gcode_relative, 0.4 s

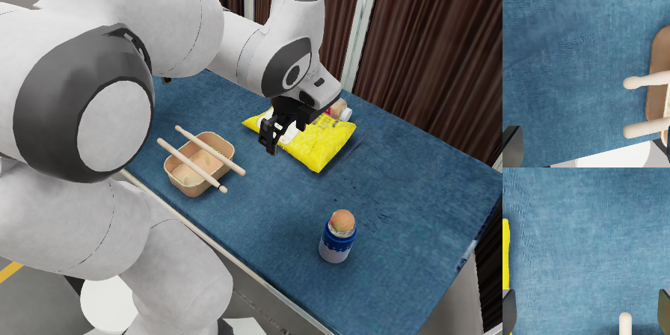R 382 -198 206, 1 0 -100, -100 4 -1, 85. L 363 191 165, -21 -32 -92, -2 -94 33, 85. Camera -134 -541 889, 47 40 -78, 65 -76 0

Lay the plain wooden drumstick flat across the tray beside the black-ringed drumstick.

T1 G91 G1 X0.4 Y-0.1 Z-0.5 A0.0 B0.0 C0.0 S85.0
T2 G91 G1 X0.0 Y0.0 Z0.0 A0.0 B0.0 C0.0 S85.0
